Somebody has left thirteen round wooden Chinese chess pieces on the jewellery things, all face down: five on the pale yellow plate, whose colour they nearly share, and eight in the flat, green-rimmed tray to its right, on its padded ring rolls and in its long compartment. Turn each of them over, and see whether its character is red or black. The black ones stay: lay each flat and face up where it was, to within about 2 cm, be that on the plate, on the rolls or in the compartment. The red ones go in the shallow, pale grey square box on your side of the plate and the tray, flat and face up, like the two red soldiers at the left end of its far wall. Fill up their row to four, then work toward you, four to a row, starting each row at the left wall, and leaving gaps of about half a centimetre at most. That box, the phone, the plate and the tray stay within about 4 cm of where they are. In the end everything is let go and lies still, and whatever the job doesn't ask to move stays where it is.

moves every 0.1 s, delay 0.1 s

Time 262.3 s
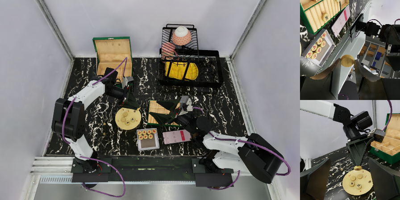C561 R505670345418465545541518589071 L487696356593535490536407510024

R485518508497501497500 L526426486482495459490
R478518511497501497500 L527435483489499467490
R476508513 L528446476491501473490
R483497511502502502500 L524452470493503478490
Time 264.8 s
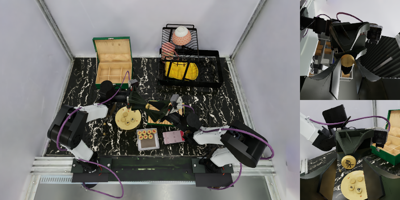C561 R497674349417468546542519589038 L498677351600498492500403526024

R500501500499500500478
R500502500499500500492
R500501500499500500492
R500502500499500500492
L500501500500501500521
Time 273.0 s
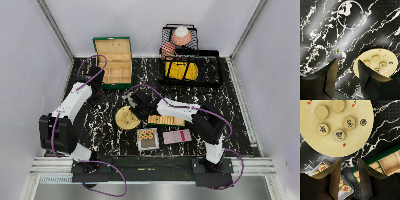C561 R487719355449580530556505582031 L434708365480594527579499562037

R519394486533500571500 L568522483503528499500
R521398482533499569500 L553524488503521499500
R526398478532498568500 L538529491502515499500
R525404478529497560500 L518533495500508500500
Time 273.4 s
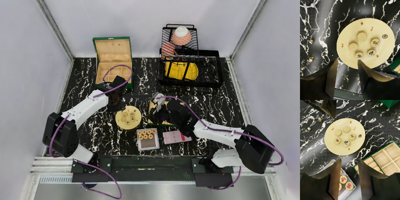C561 R499697349416522550554516583031 L458714360491593534594497533037

R525410478527497554500 L505535498
R519425481522496541500 L500526499
R512441485516496529500 L499518499
R507459489511496518500 L499510499
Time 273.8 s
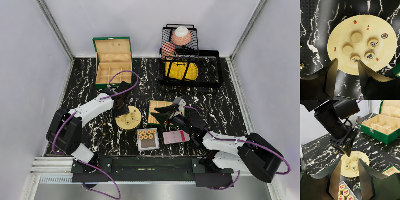C561 R504679346416478550546520586031 L459721360491594534595497532037

R505478491506497510500 L498509497
R504492493503498505500 L496508495
R503498494501498502500 L496509494
R503501494 L495509493
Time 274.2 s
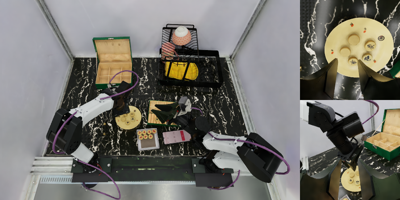C561 R505673345418468548544519588031 L460721361492593536595496532037

R502501495 L495509493
R502499497 L496507493
R501497498 L498504497
R501496499
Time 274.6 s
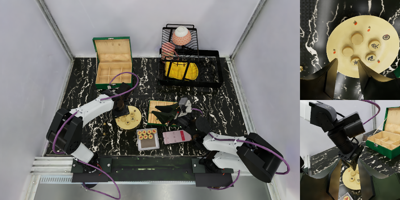C561 R505674344417469547543519588031 L459723360491594534595498531037

R501497499
hold
hold
hold
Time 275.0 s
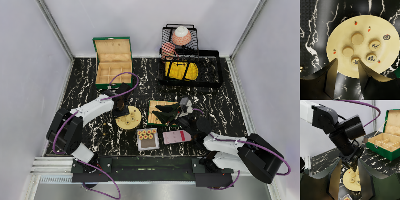C561 R506673344417468546542519589031 L459724360491594534595498531037

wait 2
L500503500
L500507500
L501514500
L501518501
L502517502
